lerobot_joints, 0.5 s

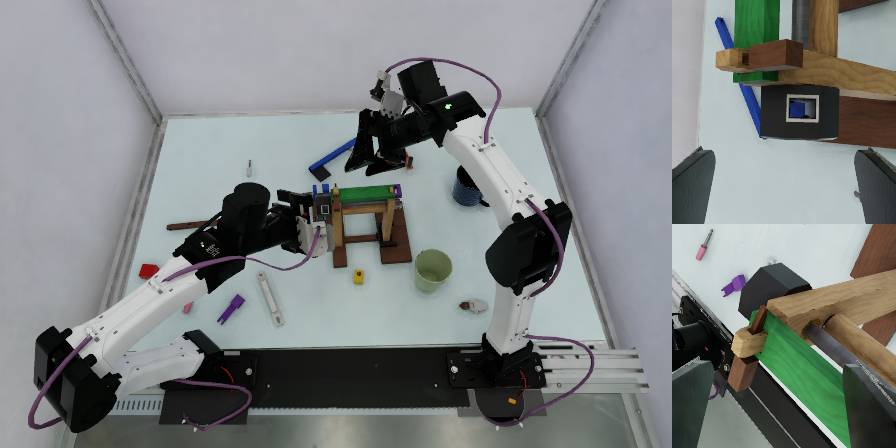R joints 24 110 114 -58 -37 22, 355 -24 262, 19 74 -65, 33 -67 -66, 59. L joints -39 59 48 -14 14 60, 263 74 234, 52 -75 -42, -69 -7 -72, 65. Camera -185 7 961, 50 2 -87, 0 -100 -3
{"right_j1.pos": 24.2, "right_j2.pos": 109.8, "right_j3.pos": 113.8, "right_j4.pos": -58.1, "right_j5.pos": -36.6, "right_j6.pos": 22.0, "right_grip.pos": 68, "left_j1.pos": -39.4, "left_j2.pos": 59.2, "left_j3.pos": 47.5, "left_j4.pos": -14.0, "left_j5.pos": 13.9, "left_j6.pos": 59.7, "left_grip.pos": 75}

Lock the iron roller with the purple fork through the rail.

{"right_j1.pos": 24.2, "right_j2.pos": 109.8, "right_j3.pos": 113.8, "right_j4.pos": -58.1, "right_j5.pos": -36.6, "right_j6.pos": 22.0, "right_grip.pos": 70, "left_j1.pos": -36.8, "left_j2.pos": 61.1, "left_j3.pos": 51.2, "left_j4.pos": -35.8, "left_j5.pos": 7.3, "left_j6.pos": 46.7, "left_grip.pos": 76}
